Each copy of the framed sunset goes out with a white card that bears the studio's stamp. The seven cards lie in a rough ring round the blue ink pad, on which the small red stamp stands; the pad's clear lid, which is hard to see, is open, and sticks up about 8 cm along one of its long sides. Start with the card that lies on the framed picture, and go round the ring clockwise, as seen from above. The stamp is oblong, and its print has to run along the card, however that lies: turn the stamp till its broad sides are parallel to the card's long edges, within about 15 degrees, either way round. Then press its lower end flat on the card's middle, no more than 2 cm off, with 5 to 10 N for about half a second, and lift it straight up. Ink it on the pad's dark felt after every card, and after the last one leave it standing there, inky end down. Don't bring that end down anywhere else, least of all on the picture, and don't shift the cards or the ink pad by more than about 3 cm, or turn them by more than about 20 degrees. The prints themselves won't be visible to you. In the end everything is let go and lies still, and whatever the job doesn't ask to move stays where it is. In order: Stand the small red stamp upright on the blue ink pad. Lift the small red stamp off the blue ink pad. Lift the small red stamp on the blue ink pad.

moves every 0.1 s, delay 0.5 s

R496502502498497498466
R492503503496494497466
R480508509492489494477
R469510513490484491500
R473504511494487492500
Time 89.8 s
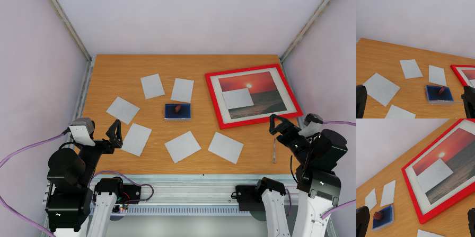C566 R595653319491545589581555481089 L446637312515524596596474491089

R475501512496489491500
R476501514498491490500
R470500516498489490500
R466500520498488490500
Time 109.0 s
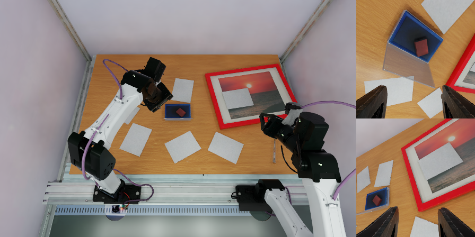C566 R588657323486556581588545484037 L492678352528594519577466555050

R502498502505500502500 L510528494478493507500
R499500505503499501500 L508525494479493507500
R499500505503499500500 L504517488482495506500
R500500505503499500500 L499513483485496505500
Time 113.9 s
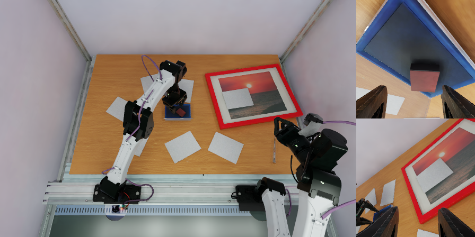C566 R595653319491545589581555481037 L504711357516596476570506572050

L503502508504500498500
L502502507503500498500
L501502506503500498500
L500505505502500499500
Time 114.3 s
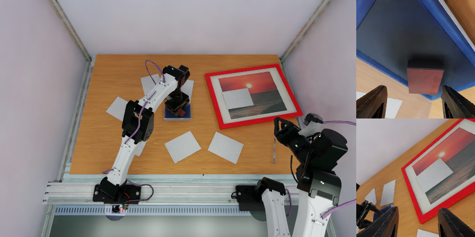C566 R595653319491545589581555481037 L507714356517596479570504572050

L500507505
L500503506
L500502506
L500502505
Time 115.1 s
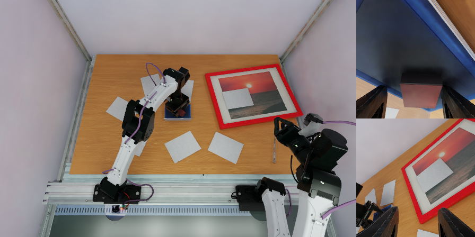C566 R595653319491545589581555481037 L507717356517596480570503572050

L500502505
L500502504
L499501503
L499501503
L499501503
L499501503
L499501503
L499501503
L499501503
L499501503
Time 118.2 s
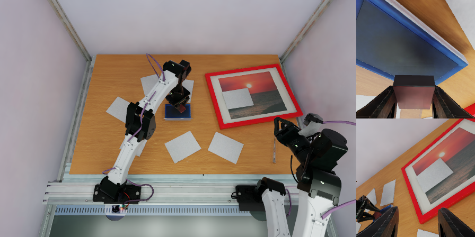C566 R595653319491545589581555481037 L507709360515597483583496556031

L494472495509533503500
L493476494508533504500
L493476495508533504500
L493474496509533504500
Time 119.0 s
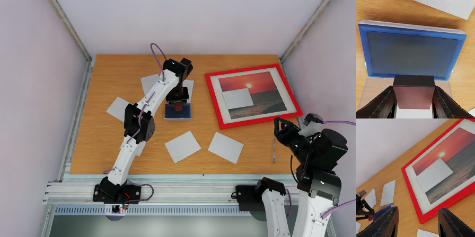C566 R595653319491545589581555481037 L505703360506599490600494504031

L493479496506534506500
L492479495505533506500
L493478496505533506500
L493478496505533506500
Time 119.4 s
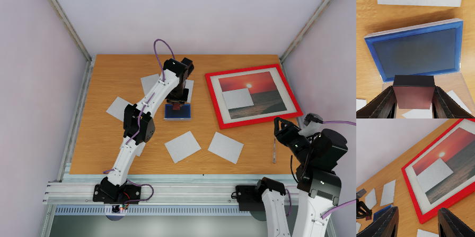C566 R595653319491545589581555481037 L503701360501600494597497476031

L493479496504533507500
L493479496504533507500
L494479498504533507500
L493480497503533507500
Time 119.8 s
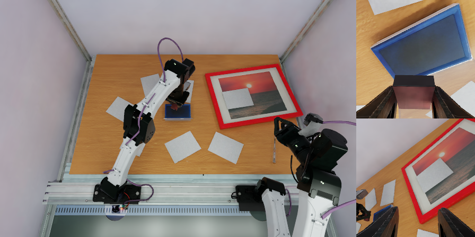C566 R595653319491545589581555481037 L502700360496600497586502450031

L493480497502533508500
L493481497502533508500
L493481498501533508500
L493482497500533508500
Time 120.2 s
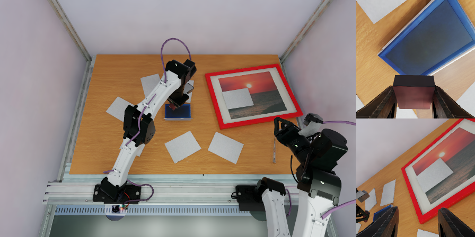C566 R595653319491545589581555481037 L500700359490600499569506428031

L493483498500533509500
L493484497499532509500
L493486496498532510500
L493486496497532510500
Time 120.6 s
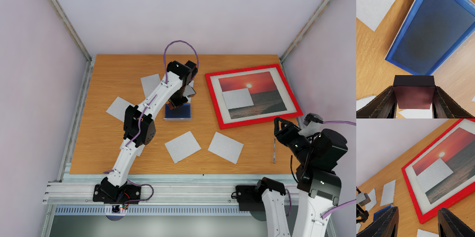C566 R595653319491545589581555481037 L499700359485599502545509411031

L493492496496531510500
L493498497495530510500
L495508498495522508500
L498511501496515504500
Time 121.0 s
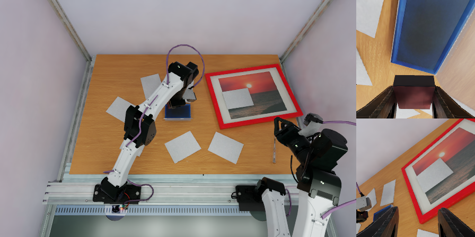C566 R595653319491545589581555481037 L498700359480598505519509402031

L501513503497509502500
L502514503498506501500
L502516501497505501500
L502517500497504501500
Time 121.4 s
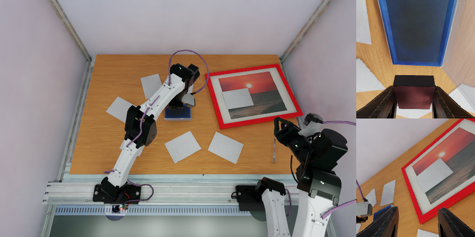C566 R595653319491545589581555481037 L496702359474596505494504400031

L502516500496503501500
L501515500497503501500
L501514500497502501500
L501512500497502500500
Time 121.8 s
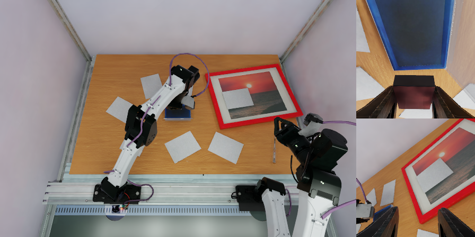C566 R595653319491545589581555481037 L496705360474596506488503401031

L500509500497502500500
L500508499497502501500
L499506498497501501500
L498505498497501501500
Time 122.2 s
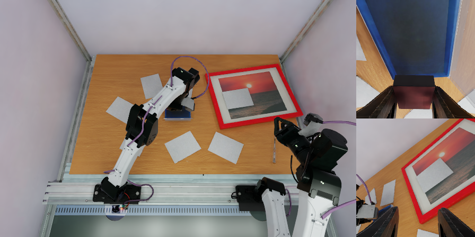C566 R595653319491545589581555481037 L497709360474596505486501401031

L498504498497501501500
L499503498
L498503498
L498503498
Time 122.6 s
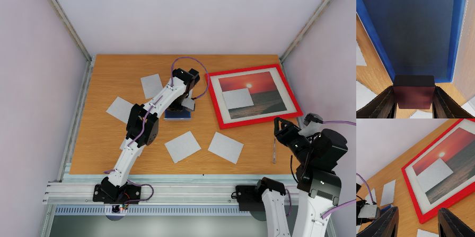C566 R595653319491545589581555481037 L497710360474597505486501401031

L498502498
L498502498
L498502498
L498502498
L498502498
L498502498
L498502498
L499501499
hold
L499498499
L499497499
L499495499
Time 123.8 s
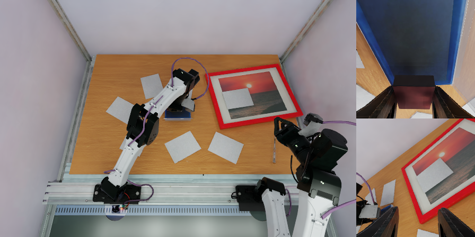C566 R595653319491545589581555481037 L497711360474596504485500401031

L500495499
L501502500
L503507500
L504510500
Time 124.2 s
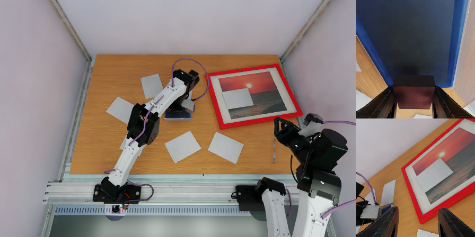C566 R595653319491545589581555481037 L497712360474596503485499401031

L505513500499501500500
L506513500
L505510499
L504509498
L503508497
L503507496499501501500
L503507496
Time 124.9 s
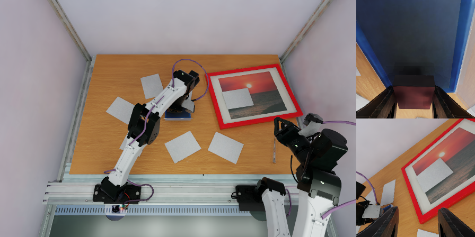C566 R595653319491545589581555481037 L497715361474596503485499401031

L503504497
L503504497
L503502498
L503500498
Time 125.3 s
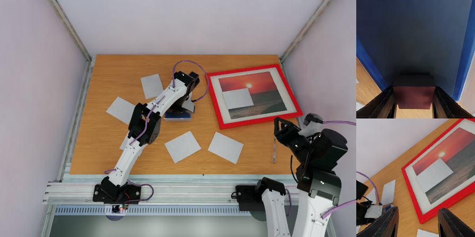C566 R595653319491545589581555481037 L497717361473596502485498401031

L503500498
L503500498
L503500498
L503500498
L502500498
L502500499
L502500499
L502500499
L502500499
L502500499
L502500499
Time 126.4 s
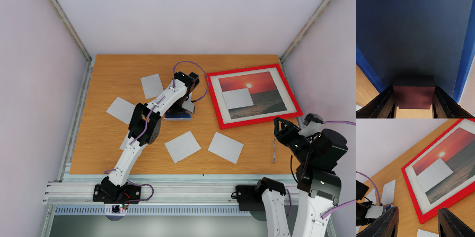C566 R595653319491545589581555481037 L497717361473596502485498401031

L502500499
L502500499
L502500499
L502500499500501500519
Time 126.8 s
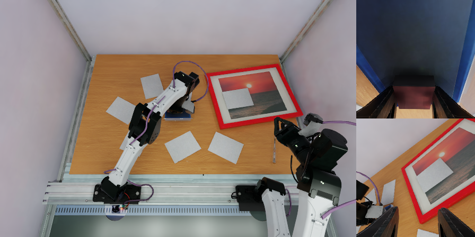C566 R595653319491545589581555481037 L497717361473596502485498401031

L501500499500501500519
L501500499500501500515
hold
hold
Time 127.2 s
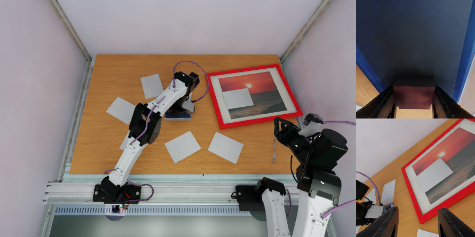C566 R595653319491545589581555481037 L497717361473596502485498401031

hold
hold
hold
L488488503
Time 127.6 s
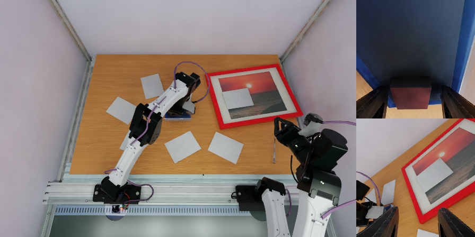C566 R595653319491545589581555481037 L498717360472596502484497401049

L478475505
L468462505499500497500
L460449506498498495500
L466448503495497488500
L477452499493497482500
L493461495491498476500
L502467492491499474500
L506469492492499472500
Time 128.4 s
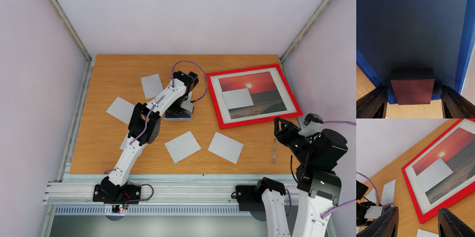C566 R595653319491545589581555481037 L493715362473596500483495401049

L508469493493499470500
L509468494495499469500
L509469493496498468500
L510473493498498468500
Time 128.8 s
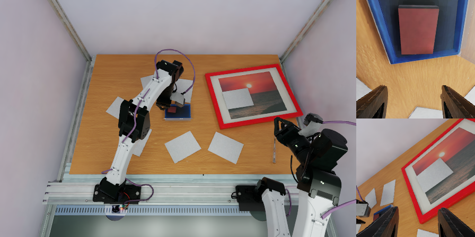C566 R595653319491545589581555481037 L486708363489599490487489402049

L513474496500498467500
L514475500503498466500
L516474503505498465500
L515475504506498465500
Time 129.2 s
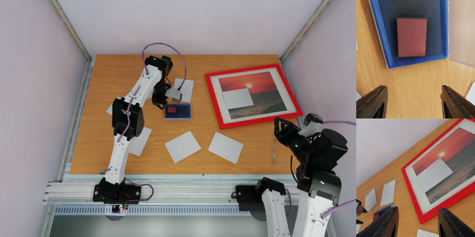C566 R595653319491545589581555481037 L487706362513597481486483402049

L515474505508498465500
L515475505510498465500
L514475506511497466500
L513479508511498471500
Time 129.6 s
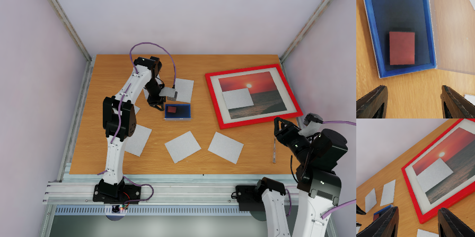C566 R595653319491545589581555481037 L488705359537590477485482403049

L511481510510498477500
L509483510509499483500
L506485507507499487500
L504487506505499489500
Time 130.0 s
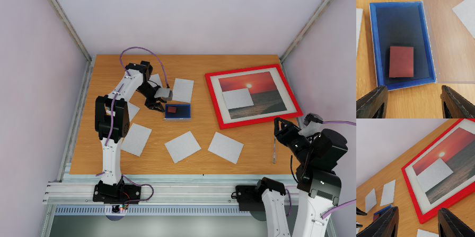C566 R595653319491545589581555481037 L489706358560577479484486402049

L502489505504498489500
L501491504503498490500
L501492503502498491500
L501490502502499492500
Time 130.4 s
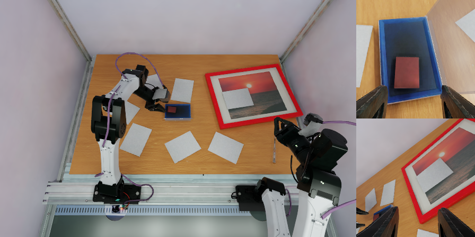C566 R595653319491545589581555481037 L491707360570569484483494402049

L502489502502499493500
L501489501501499493500
L501490500500499494500
L501489500500499494500
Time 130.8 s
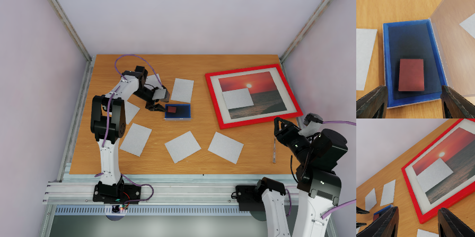C566 R595653319491545589581555481037 L491708361573567486484497401049

L501490500500499494500
L501490500500499494500
L500490500500499494500
L500490500500498494500
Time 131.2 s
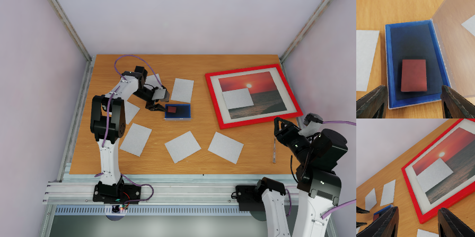C566 R595653319491545589581555481037 L492708361574566486483499401049

L500490500500498495500
L500490500499498495500
L500489500499498495500
L501488500500498495500
L506496499499498495500
L510502499498497495500
L512504498497497495500
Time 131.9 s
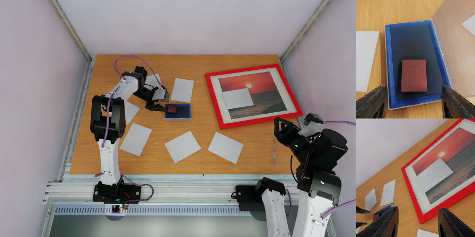C566 R595653319491545589581555481037 L492708361574566486483499402049

L513506499497497495500
L514505499498498495500
L513507498497498495500
L511507498497497495500
L509504498497497495500
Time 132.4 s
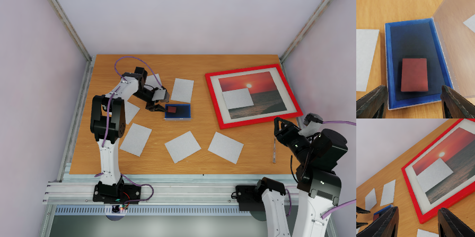C566 R595653319491545589581555481037 L492710361574566487484499401049

L508503498498498495500
L507503499499499495500
L507504499499499495500
L506504498498499495500
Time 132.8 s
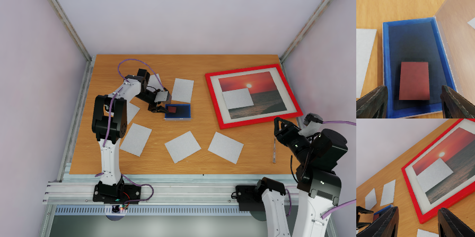C566 R595653319491545589581555481037 L495713361574566487484499401049

L506501498498499495500
L506498498498499495500
L505497497497499495500
L505497496497499496500
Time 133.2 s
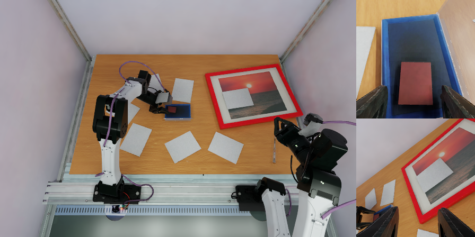C566 R595653319491545589581555481037 L495715361575565489485500401049

L505497496497499496500
L505497496497499496500
L505497496497499496500
L505497496497499496500
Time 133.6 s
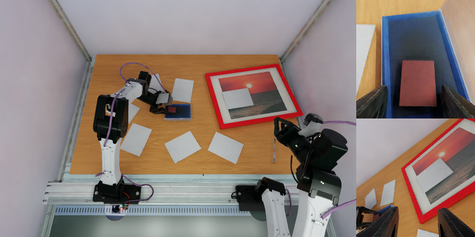C566 R595653319491545589581555481037 L496716362575565489485501401049

L505497496497499496500
L504497496497500496500
L503497497498500497500
L502497498
L501498499
L501498499
L501498499
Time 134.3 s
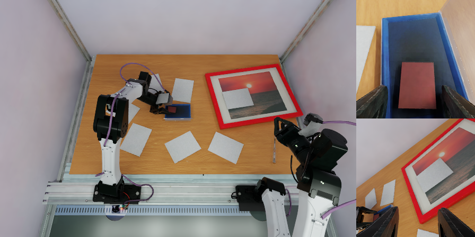C566 R595653319491545589581555481037 L496716361576564489486500401049

L501498499
L500498499
L500498499
L500498499
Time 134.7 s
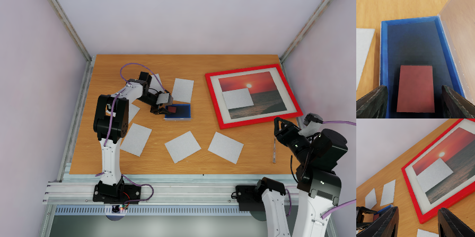C566 R595653319491545589581555481037 L497716361577563489486500401049

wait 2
L500499499499500500476
L500500500499500500476
L500500500500500500484
L500500500500500500494
L500500500500500500494
L500500500500500500494
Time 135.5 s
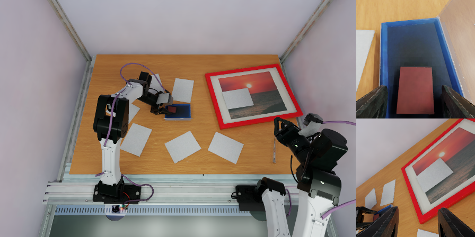C566 R595653319491545589581555481037 L497715361577562488485500401042

L500500500500500500504
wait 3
L499482500
L500464500
L500458501495496501500
L501452504492492502500
L502455505488487504500
L502461503485484505500
L503467502483482506500
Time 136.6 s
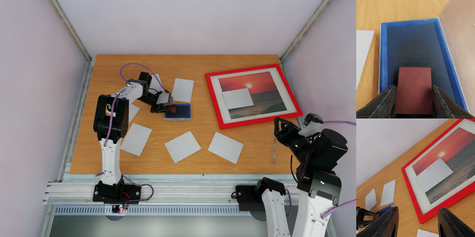C566 R595653319491545589581555481037 L497715360577562487485497401031

L502471503482482507500
L502472505482481508500
L501472506483481508500
L501474506483480509500
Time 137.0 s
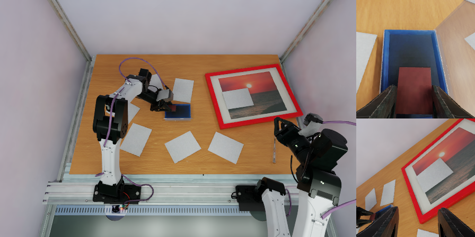C566 R595653319491545589581555481037 L497708360577562486495484401031

L501476505483480510500
L501475506484480510500
L501474507485480510500
L501474506485479510500
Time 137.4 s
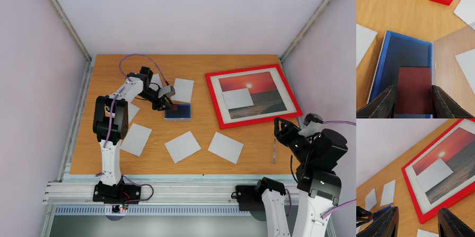C566 R595653319491545589581555481037 L499705360577562484511463408031

L500474507485479510500
L501473507486479510500
L501473508486479510500
L501474507486479510500
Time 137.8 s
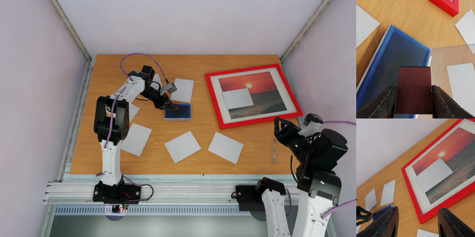C566 R595653319491545589581555481037 L500705359575564483530444422031

L501474507486479510500
L500474507487478510500
L500474507487478510500
L500475507487478510500
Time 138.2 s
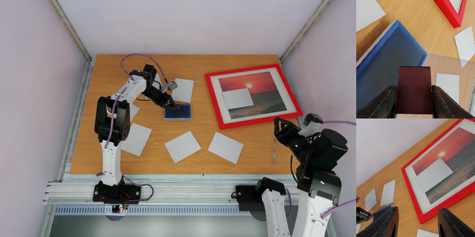C566 R595653319491545589581555481037 L501703359573566483547433443031

L501474508487478510500
L501474508488478510500
L501475508488477510500
L500477507488477510500
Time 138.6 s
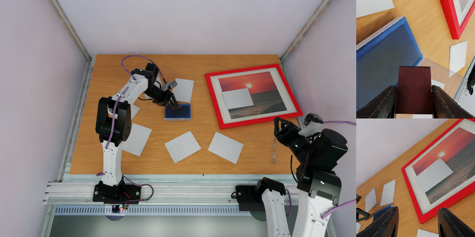C566 R595653319491545589581555481037 L503702359571568482561428468031

L500476507488477510500
L500475508489477510500
L500474509489477510500
L500474508489477510500
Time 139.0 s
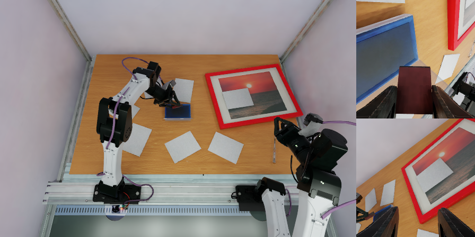C566 R595653319491545589581555481037 L504701359569570482570429495031

L500475508489476510500
L500477507489476509500
L500478507489476510500
L499477508489476509500
